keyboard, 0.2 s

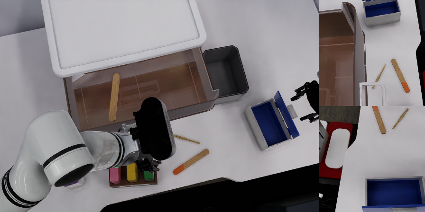R 358 827 234, -31 95 -11, -33 0 94, 49. L -18 722 116, 31 94 17, 26 9 -96, 63. Camera 978, 0 96 28, 100 0 0

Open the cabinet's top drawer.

L> d3 s11
